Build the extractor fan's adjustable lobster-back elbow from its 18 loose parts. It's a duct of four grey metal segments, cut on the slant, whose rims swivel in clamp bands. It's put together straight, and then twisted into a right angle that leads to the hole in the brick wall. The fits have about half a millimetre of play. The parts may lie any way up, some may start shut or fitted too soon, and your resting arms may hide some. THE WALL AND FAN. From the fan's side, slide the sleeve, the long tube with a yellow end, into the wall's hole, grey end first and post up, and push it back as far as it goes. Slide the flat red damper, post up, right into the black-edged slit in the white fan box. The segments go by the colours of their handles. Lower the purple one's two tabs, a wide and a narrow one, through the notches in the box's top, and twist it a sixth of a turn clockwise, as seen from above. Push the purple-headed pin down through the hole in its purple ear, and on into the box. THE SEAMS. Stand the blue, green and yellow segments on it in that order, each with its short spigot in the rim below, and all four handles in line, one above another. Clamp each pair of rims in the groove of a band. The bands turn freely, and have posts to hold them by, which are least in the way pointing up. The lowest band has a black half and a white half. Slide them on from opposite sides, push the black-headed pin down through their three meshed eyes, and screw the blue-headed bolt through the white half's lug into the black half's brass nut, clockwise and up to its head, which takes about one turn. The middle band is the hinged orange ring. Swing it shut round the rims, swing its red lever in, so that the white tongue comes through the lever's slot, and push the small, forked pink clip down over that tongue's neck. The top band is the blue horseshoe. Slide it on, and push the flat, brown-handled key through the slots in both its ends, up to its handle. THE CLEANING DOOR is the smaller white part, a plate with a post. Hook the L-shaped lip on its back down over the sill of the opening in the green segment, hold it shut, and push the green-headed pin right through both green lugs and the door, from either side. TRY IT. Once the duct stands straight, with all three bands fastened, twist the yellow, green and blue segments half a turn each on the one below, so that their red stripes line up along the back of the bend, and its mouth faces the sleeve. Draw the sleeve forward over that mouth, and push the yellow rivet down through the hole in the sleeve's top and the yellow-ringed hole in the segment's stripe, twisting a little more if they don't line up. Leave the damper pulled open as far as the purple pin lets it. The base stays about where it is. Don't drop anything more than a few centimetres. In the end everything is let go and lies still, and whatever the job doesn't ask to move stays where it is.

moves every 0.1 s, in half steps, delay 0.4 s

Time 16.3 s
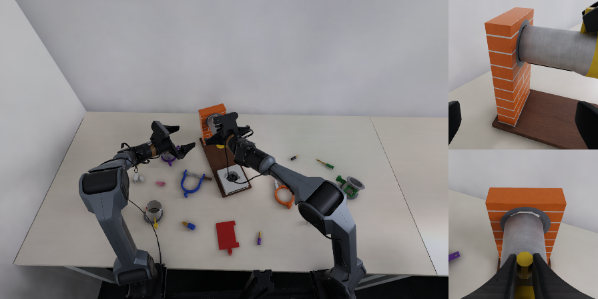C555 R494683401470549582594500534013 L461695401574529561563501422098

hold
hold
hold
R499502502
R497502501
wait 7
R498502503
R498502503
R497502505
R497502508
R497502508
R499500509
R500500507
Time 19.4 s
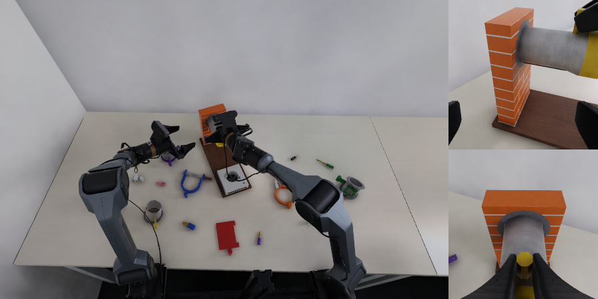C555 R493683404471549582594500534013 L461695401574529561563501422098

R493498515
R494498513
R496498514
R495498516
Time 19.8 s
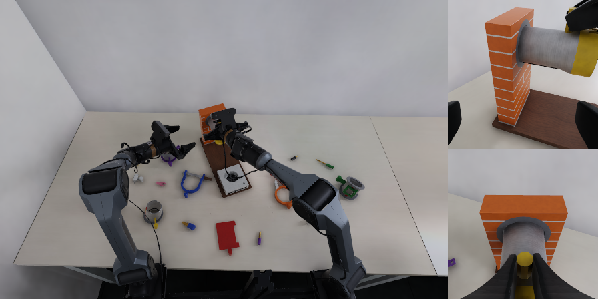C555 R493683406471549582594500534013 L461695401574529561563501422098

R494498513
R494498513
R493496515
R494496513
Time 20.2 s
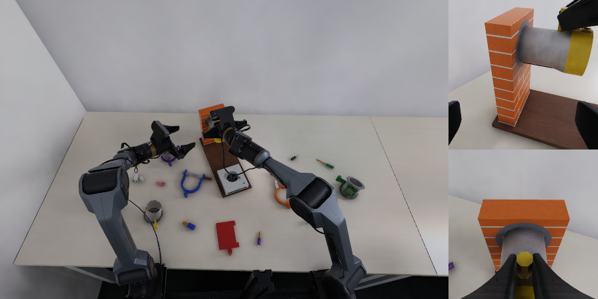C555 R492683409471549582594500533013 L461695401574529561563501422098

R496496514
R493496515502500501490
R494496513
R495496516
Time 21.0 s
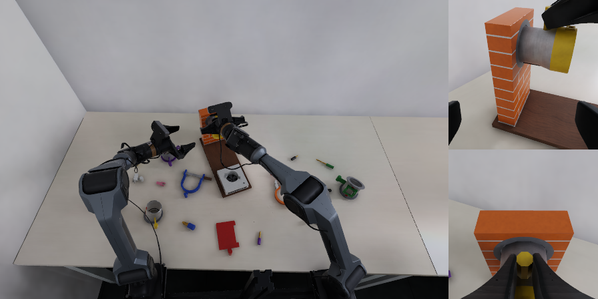C555 R490683413471549582594500533013 L461695401574529561563501422098

R494496513
R494494513
R493494515
R493494515
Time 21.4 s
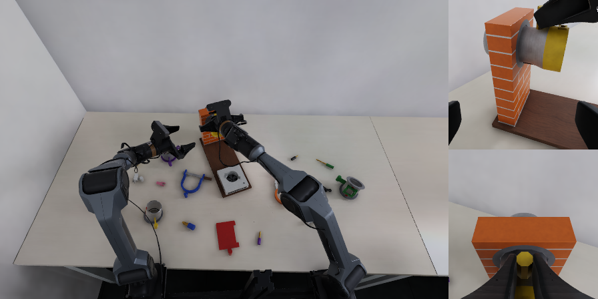C555 R489683416472550582594500533013 L461695401574529561563501422098

R495494511503498502490
R496492509
R496492509
R497490512
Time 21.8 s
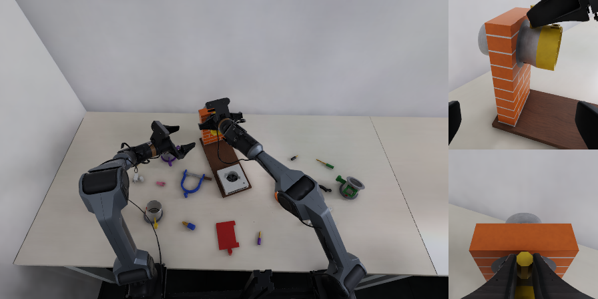C555 R488683418472550582594500533013 L461695401574529561563501422098

R497492508
R498492503
R498492503
R498492503
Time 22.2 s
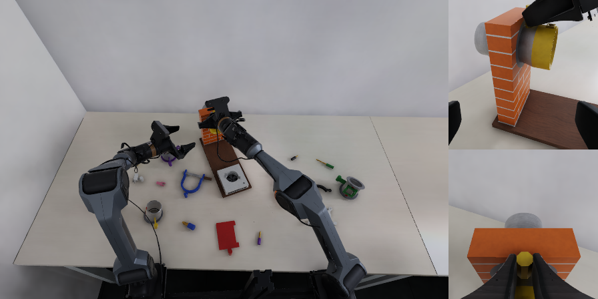C555 R488683419471550582594500533013 L461695401574529561563501423098

R498492503
R498492503
R499492502
R499492502
R499494502
R499494502
R499494502
R497498501
R494502498500498500490
R494502498500498500514
R494500498500498500510
R495502497500500500507
R500520493493502496500
R503530492492502495500
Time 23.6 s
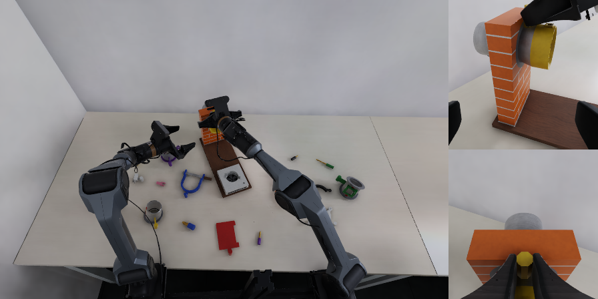C555 R487682420470548582594500534019 L461695401574529561563501423098

R503530492490502493500
R503532492490504493500
R501528491492502495500
R497522493
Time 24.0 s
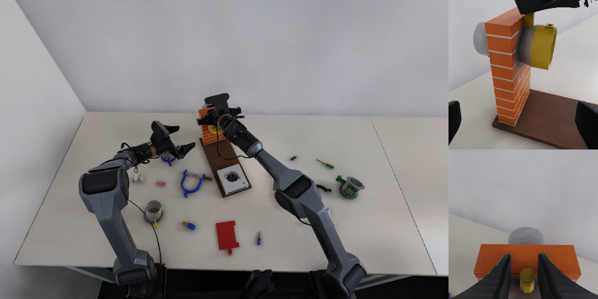C555 R487679420468545583594501535023 L461695401574529561563501423098

R495516497
R495514497
R497512498
R498506499
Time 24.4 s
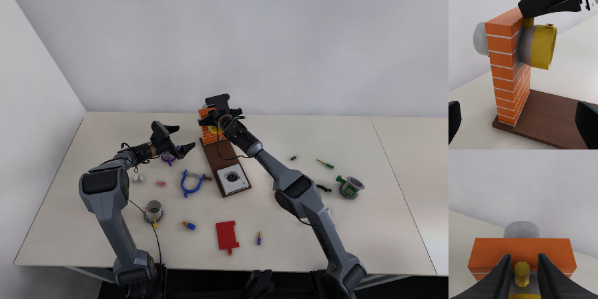C555 R488681420471548583594500534023 L461695401574529561563501423098

hold
hold
hold
R515490481 L525500487499502502500
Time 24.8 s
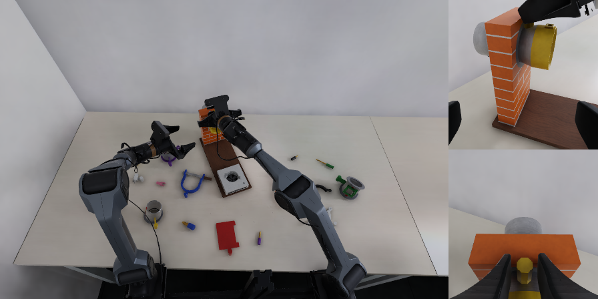C555 R487682420471549582594500534023 L461695401574529561563501423098

R528478461497502498500 L552502474495506504500
R524468463 L552504474495504504500
R536454466499500497500 L561504465495506504491
R552454467495498492500 L563506458494506506491
R564462463492498487500 L569508452493508507500
R574470460487498487500 L571510446493508507494
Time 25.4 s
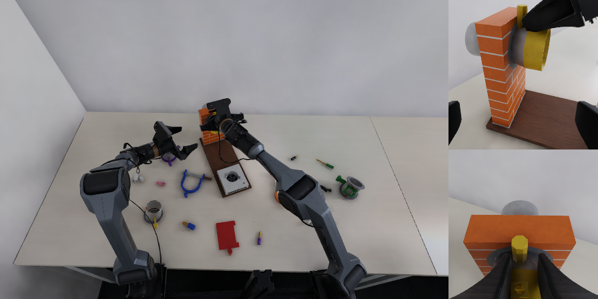C555 R491684415473554580594499533023 L467695398575530558561501421098

R578478457485496486500 L569510442493508507494
R574482455485496486500 L564512441493506507500
R569492452483492486500 L562512438493508507494
R565500447482490488500 L560514434493508510495
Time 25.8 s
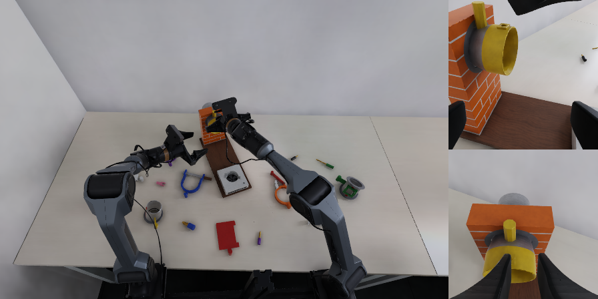C555 R498679408474559577594495535023 L478696391577534554557500418087

R564508446482488488500 L556516432493508510500
R556518446480486490500 L551516428493508510494
R552524450480486490500 L548518426493508510494
R546528451479484491500 L545518427493508510500
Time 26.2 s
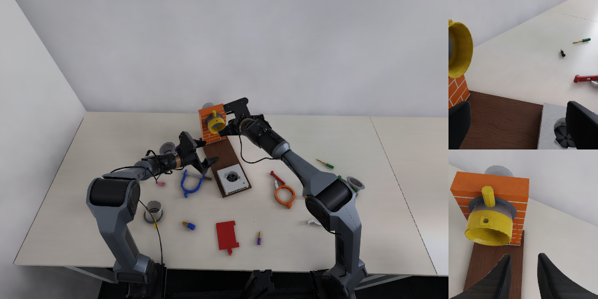C555 R509678400476569569591492540023 L488697381579539548553498415079

R540534452480482494507 L540520423495510511494
R537540455481482497507 L536520419494510513494
R533542457481482497500 L532522418494510513500
R530542457481480500506 L526522416494510513494
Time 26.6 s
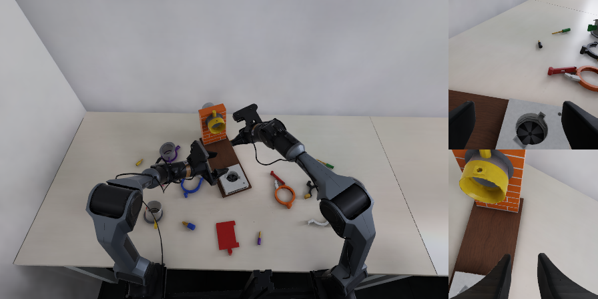C555 R517683391476578557587492548023 L497699370579544542548497412074

R528542456482480502505 L522524414494510513494
R527540455483480504500 L519524415494510513500
R523538453484480506506 L513526413496510514493
R522534452485478509506 L507528412496510514494
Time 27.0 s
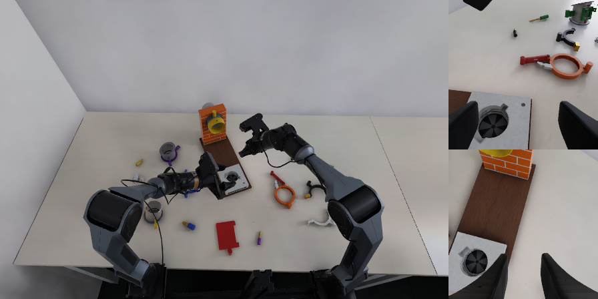C555 R523691383472586544581497558031 L504702357579550535542497409065

R520532454485478512500 L504528412496510514500
R516528453487478516506 L497530412495510516494
R514524452490480520506 L492530414496510517494
R513520451491480521500 L489532414496512517500
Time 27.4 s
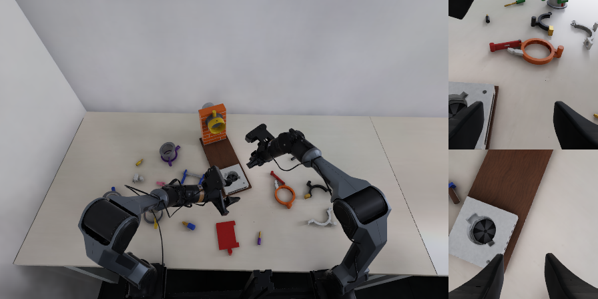C555 R527700373464589528572508569038 L507706341578557527536496407057

R511514454495482523506 L481532416496512517493
R509510456498484525506 L476534415496512517493
R508508458500486526500 L472534418498510518500
R508502465504490527507 L466536421498510518493
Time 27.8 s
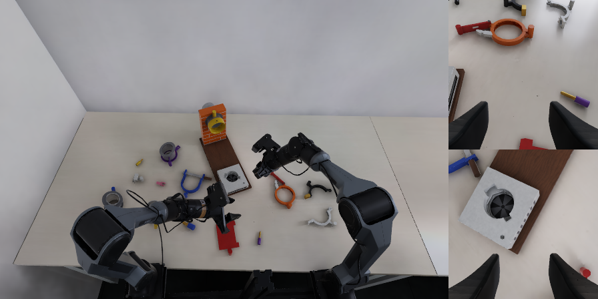C555 R529705366454587518564518575044 L507709328575562521530497405051

R509496472507492526507 L463534428499510516493
R506492480508494524500 L464530438500510514500
R505490484507496522500 L468526450501508513500
R502490489506498516500 L476518468502506511500
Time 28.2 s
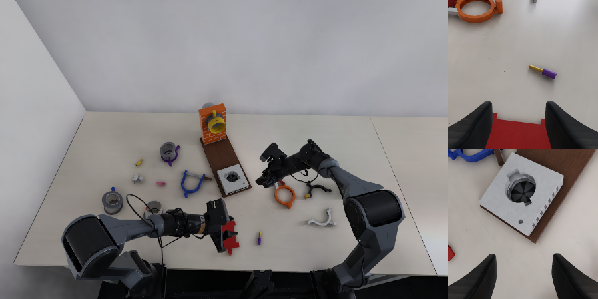C555 R531708359442580513555528579052 L504714314571569515523497403041

R504490493507500514506 L479518474503506509500
R504490493508502513506 L477516476502504508500
R506490494508502513500 L476516478502504508500
R506488494508502513500 L477514480502504508500
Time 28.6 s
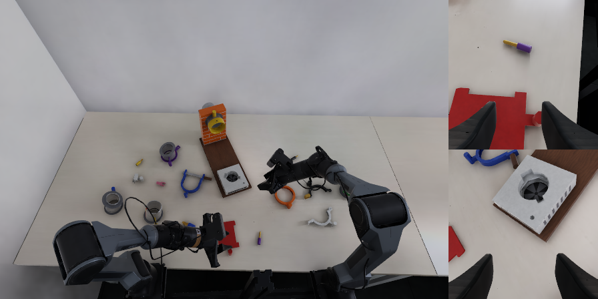C555 R532708356433573514550531581055 L500717306568573511518498402038

R507488497508502510500 L480514483502504508500
R505488496508500510500 L480514483500504507500
R505490496506500509500 L480514483501504506500
R503490495505500510500 L480514483501504506500
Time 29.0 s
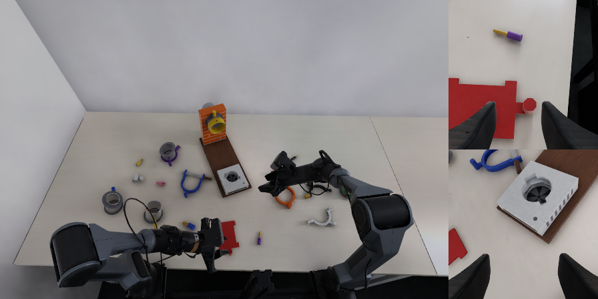C555 R533708355429568518549530582060 L497719302566575510516499401038

R502490497505502508500 L484510487503504507500
R501490498503500507500 L487508494502502504500
R501490498 L488506497
R501490498 L491506496
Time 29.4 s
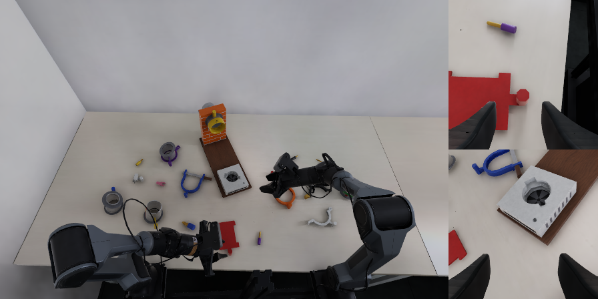C555 R533708354427565519548529583060 L496720300565575509515499401038

R501492498 L492506497
R500494500 L492506497
R500496500 L492504497
L494504498
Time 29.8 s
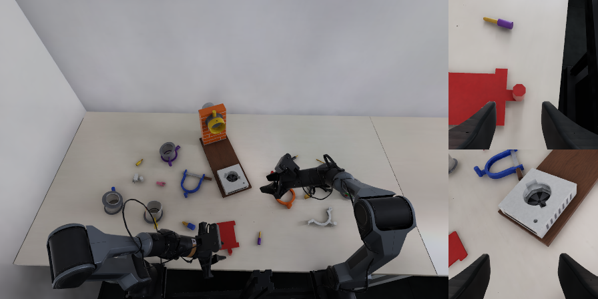C555 R533708354426564520548529583060 L495720300565576509515499401038

hold
hold
hold
hold
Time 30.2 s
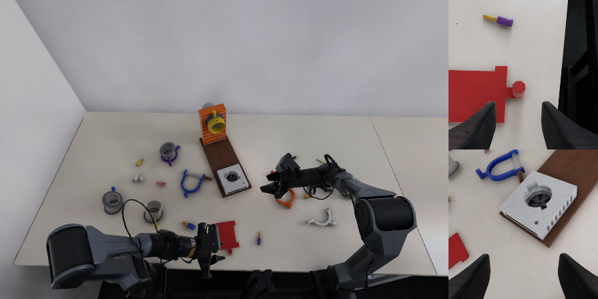C555 R533707354425563520547530583060 L495721300564576509515499401038

L515514503502502501492
L528524504502502501492
L533524505
L540514509
L538510508502500494500
L536510507502500494500
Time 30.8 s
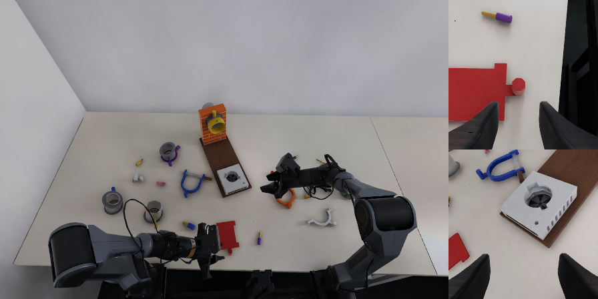C555 R533707354425563520547530583060 L494724299562578509513501401031

L530506505502500494500
L527504506502500494500
L527504506502500494500
L527504506502500494500
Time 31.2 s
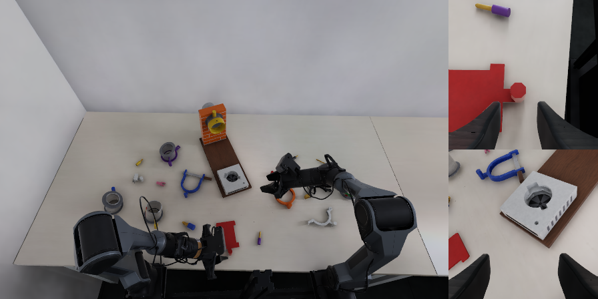C555 R533707354425563520547530583060 L498728300561579509513501401031

L527504506500498493500
L526502505500498493500
L523498505500500493500
L518494505
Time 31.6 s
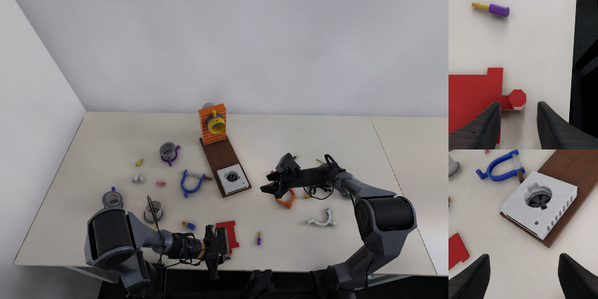C555 R533707354425563520547530583060 L500730300561579509513502401031

L517494504
L514494504
L516494505
L511494505
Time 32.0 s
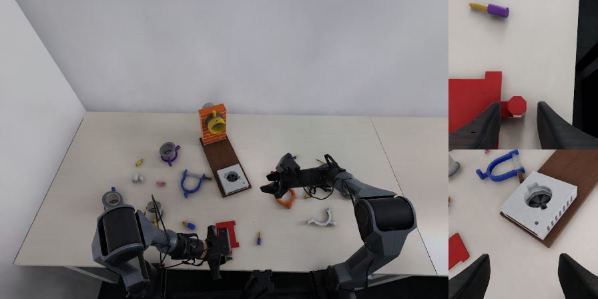C555 R533707354425563520547530583060 L501731300561578509513501401031

L508496503
hold
hold
hold
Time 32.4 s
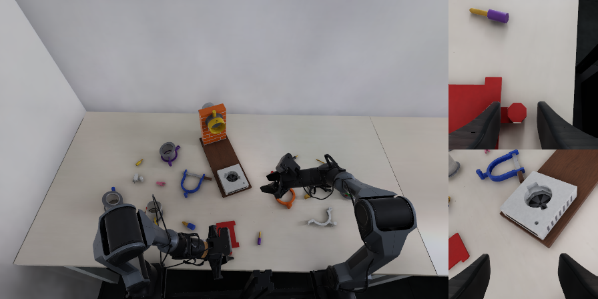C555 R533707354425563520547530583060 L503731301563577509513501401031

L500500500500498500476
L500500500500500500476
L500500500500500500489
L499500502499498502494
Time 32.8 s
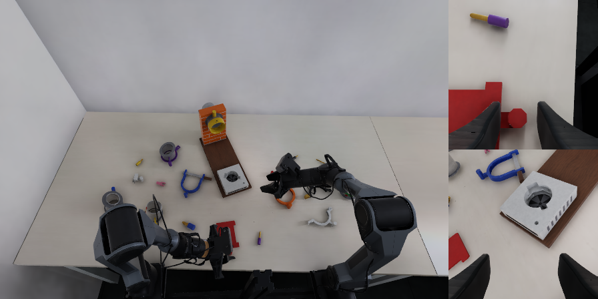C555 R533707354425563520547530583060 L503730301563577509513501401031

L498500499499500502494
L498500499502500501494
hold
hold
